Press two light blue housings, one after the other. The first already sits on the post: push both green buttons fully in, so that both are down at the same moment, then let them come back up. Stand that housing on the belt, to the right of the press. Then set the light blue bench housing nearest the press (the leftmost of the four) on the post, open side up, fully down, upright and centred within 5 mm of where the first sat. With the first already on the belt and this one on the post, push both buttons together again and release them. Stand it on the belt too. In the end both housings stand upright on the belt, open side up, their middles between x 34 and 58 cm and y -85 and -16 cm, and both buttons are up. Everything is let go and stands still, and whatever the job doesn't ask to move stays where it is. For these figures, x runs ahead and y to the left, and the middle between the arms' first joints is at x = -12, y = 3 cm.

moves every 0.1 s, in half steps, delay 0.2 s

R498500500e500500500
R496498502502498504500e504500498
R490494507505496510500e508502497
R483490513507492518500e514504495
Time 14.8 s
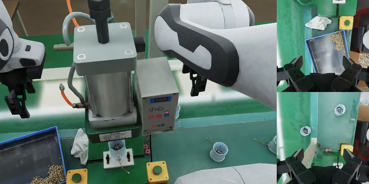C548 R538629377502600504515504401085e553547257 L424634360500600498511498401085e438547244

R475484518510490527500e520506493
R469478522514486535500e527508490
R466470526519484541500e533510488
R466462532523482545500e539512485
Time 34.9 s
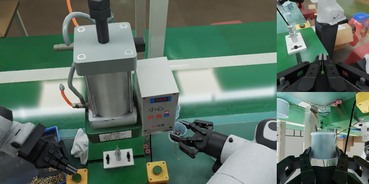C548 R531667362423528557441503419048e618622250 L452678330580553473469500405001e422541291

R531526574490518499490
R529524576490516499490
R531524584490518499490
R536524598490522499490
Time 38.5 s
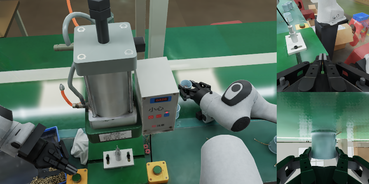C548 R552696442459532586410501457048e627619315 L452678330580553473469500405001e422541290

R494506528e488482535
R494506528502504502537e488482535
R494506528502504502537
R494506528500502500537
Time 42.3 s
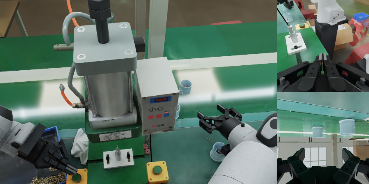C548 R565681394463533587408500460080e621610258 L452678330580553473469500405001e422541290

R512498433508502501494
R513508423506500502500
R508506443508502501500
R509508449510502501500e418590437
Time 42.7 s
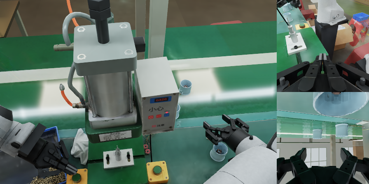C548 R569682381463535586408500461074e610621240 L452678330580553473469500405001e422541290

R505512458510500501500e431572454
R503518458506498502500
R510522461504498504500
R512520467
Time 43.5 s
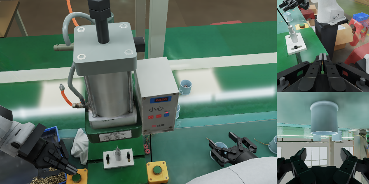C548 R572685366465532588407501462074e591635225 L452678330580553473469500405001e422541290

R509522479
R509520477e506484502
R509518477e506480500
R507518482
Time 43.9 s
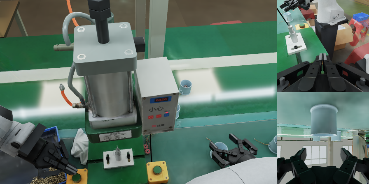C548 R572686364464531588408502462074e590636224 L452678330580553473469500405001e422541290

R507520486
R507516490
R506512494
R504512496
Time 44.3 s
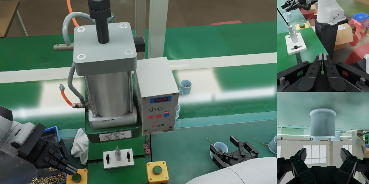C548 R573687362464530588408501462074e590635224 L452678330580553473469500405001e422541290

R502510498
R498506500
R498502502
hold
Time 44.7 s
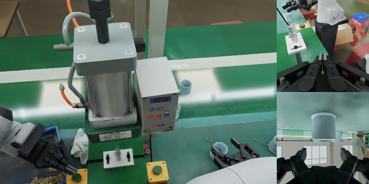C548 R574688361464531588407501462074e590634224 L452678330580553473469500405001e422541290

hold
hold
hold
hold
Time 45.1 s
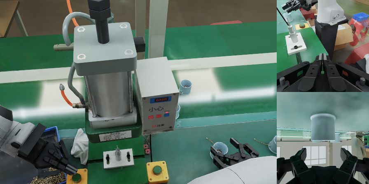C548 R573689362463531588408500461074e591634225 L452678330580553473469500405001e422541290

R502512502
R500524502
R500534502
R498534504
R499532508e517514513
R497528512e519514515
R499526514
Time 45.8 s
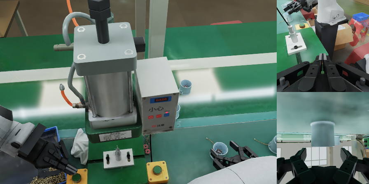C548 R573692361463532587408500462074e591634225 L452678330580553473469500405001e422541290

R499526512
R501524510
R501516512
R501510512
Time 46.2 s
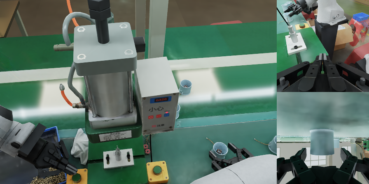C548 R573696361463532587408500461074e593635226 L452678330580553473469500405001e422541290

R501504514
R499500514
R499500514
R499500514
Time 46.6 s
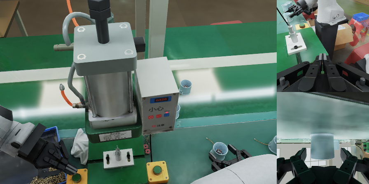C548 R573698361463533587408500461074e593636227 L452678330580553473469500405001e422541290

R499500512
R499500510
R498502506
hold
hold
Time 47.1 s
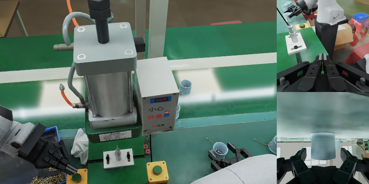C548 R573697362463531588408500461074e593637227 L452678330580553473469500405001e422541290

hold
hold
hold
hold
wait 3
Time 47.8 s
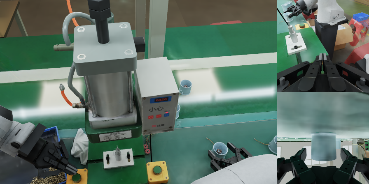C548 R573698363463530588408500462074e593638227 L452678330580553473469500405001e422541290

hold
hold
R500498498500500500460
R500498498500500500460
R500498498500500500460
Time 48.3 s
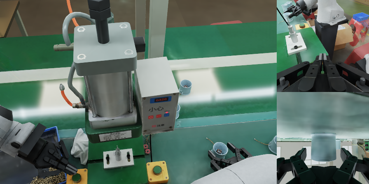C548 R573698363463531588408501461074e593638227 L452678330580553473469500405001e422541290

R500498498500500500460
R500498498500500500460
R500498498500500500460
R500498498500500500460
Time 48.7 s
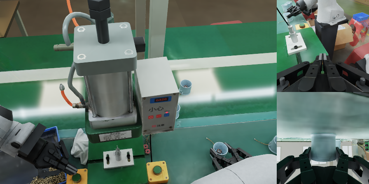C548 R573698363463531588408501461049e593638227 L452678330580553473469500405001e422541290

R500498498500500500460
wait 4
R500478498
R500456498
R498416498
R498380498
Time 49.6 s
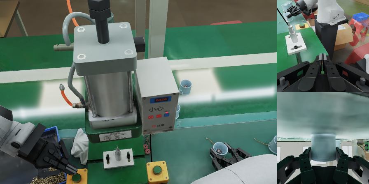C548 R573697362463531588408501461049e593637227 L452678330580553473469500405001e422541290

R461380486498486502490
R422394473496472502490
R398424466496462504490
R394444467496460504490
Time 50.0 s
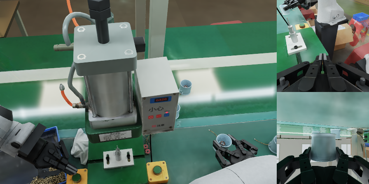C548 R573685363462529588408502460049e593631226 L452678330580553473469500405001e422541290

R400458474498462506490
R404460478498462506490
R404460478498462506490
R409460480498462504490
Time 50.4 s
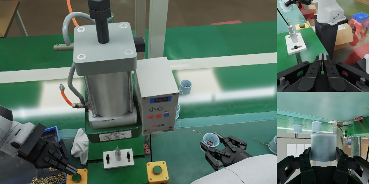C548 R557675357445529579418502442049e596623227 L452678330580553473469500405001e422541290

R408460478498462504490
R408458476498460504490
R408460476498462504490
R406460476498462504490
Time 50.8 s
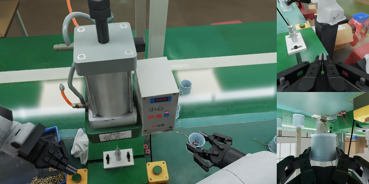C548 R543670354432528568430502429049e603621232 L452678330580553473469500405001e422541290

R404462476498462504490
R408464478498464504490
R407466482498466504490
R405470486498468504490
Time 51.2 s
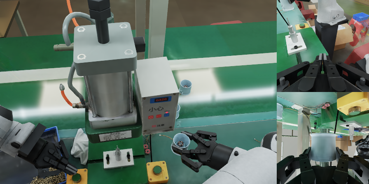C548 R530665350420527554445502417049e611620241 L452678330580553473469500405001e422541290

R413472490498472504490
R409474492498472506490
R407476494498474506490
R418478497498478506490
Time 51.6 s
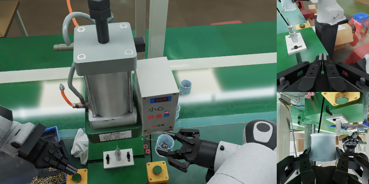C548 R517662347412526540459502409049e619619253 L452678330580553473469500405001e422541290

R414476498498476506490
R410474498498476506490
R420476499498480506490
R420476499498480506490
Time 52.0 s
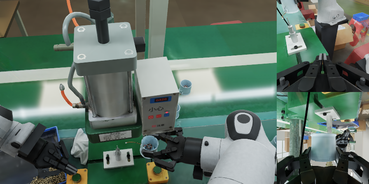C548 R505661345408526528471502404049e626618269 L452678330580553473469500405001e422541290

R420478499498480506490
R428480501498484506490
R432484504496486504490
R443486516496492504490
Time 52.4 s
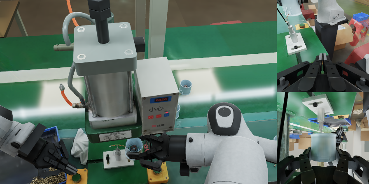C548 R493659342405525518482502402049e630618287 L452678330580553473469500405001e422541290

R450488525496496502490e492496593
R460490537496502500490
R469492544496506498490
R480496537498506498490
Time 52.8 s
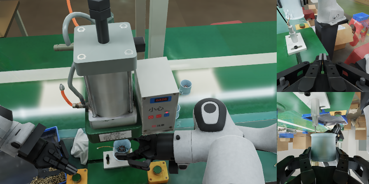C548 R485658342404524513487502401049e630617301 L452678330580553473469500405001e422541290

R488506529
R493512522498502496490
R495516518498502494490
R493520518496502494490
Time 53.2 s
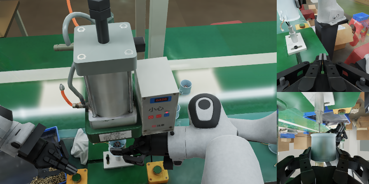C548 R482658345404525514486502401049e629615306 L452678330580553473469500405001e422541290

R491522517496502494490
R491524517496502494490
R491526515497502492490
R493520514498502494490
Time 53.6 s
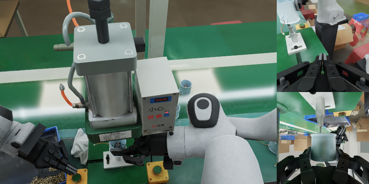C548 R482660345405527514486502401049e628613308 L452678330580553473469500405001e422541290

R495516514
R495510514
R495506516
R493504516
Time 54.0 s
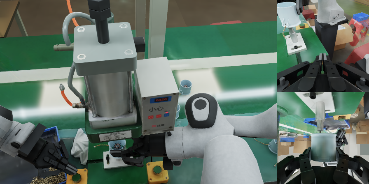C548 R482662345406530514486502401049e627610310 L452678330580553473469500405001e422541290

R493504516
R493504512
R495504508
R498502504
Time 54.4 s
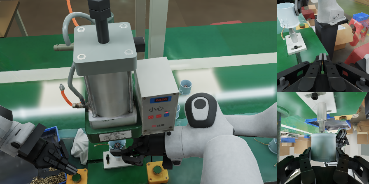C548 R482662346406530514485502401049e627610311 L452678330580553473469500405001e422541290

hold
hold
hold
hold
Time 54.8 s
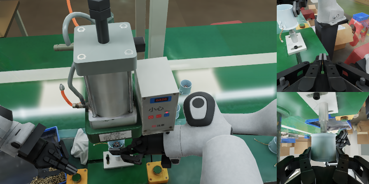C548 R481663347406530514485501401049e627610313 L452678330580553473469500405001e422541290

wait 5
R502498498
R504498496
R502498496
R502498494
R499500492
R499504492
R499506492
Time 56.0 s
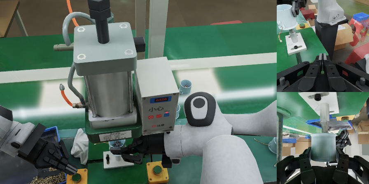C548 R481663348406530515484501401049e627610312 L452678330580553473469500405001e422541290

R500508494
R500508496
R500510498e500500502
R498512498e500502504
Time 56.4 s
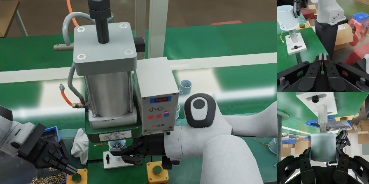C548 R481664347406530515484499401049e627610312 L452678330580553473469500405001e422541290

R498516498
R498510498
R498504500
hold
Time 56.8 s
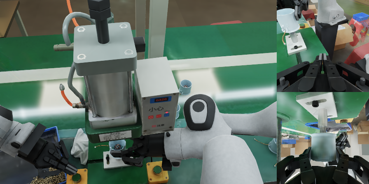C548 R482666347406530515485500401049e627611312 L452678330580553473469500405001e422541290

hold
hold
hold
hold
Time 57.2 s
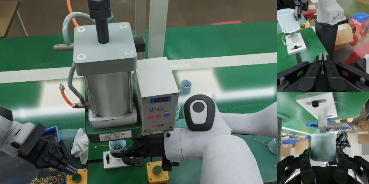C548 R482666347406530515484500401049e627612312 L452678330580553473469500405001e422541290

hold
hold
hold
hold
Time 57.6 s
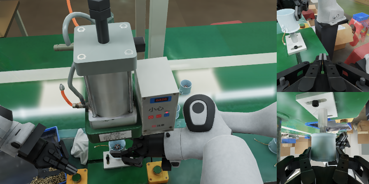C548 R481666347406530515485501401049e627612312 L452678330580553473469500405001e422541290

hold
hold
R500504500500500498525
R500504500500500498525
R500504500500500498525
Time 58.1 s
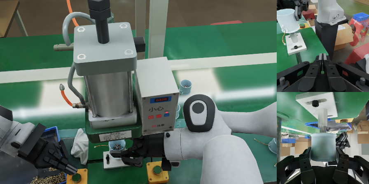C548 R481666347406530515485501401049e627612312 L452678330580553473469500405001e422541290

R500502500498500498518
R498500498498500498509
hold
R496498500
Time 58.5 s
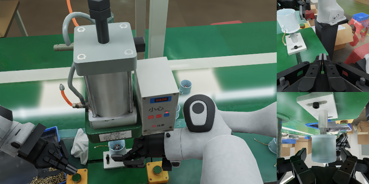C548 R482666347406530515485501401074e627612312 L452678330580553473469500405001e422541290

R496496500
R498494502
R498494504
R500496504
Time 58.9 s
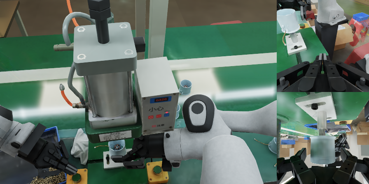C548 R481667346406531514485500401074e627611313 L452678330580553473469500405001e422541290

R500496504
R512496499502506500500
R524496494502510502500
R545496485502512502500
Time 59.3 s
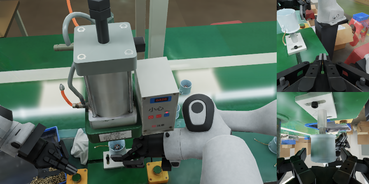C548 R481666347406531514485500401074e627611312 L452678330580553473469500405001e422541290

R567496476502514504500
R588504470502512502500
R598510470504510502500
R575504477506508504500
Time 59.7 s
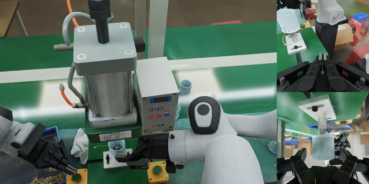C548 R487666345407532518481499402074e628610303 L452678330580553473469500405001e422541290

R568506494506510502500e492534374
R565514506506512500500e488514401
R567522510502512496500
R577534517499516490500
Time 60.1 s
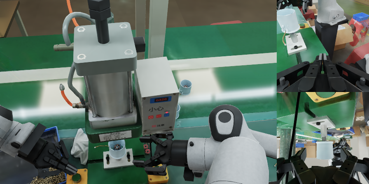C548 R500669344409535524474499404074e629613282 L452678330580553473469500405001e422541290

R588542522497518486500
R592544522497520484500
R581560517497518484500
R565568510497514486500
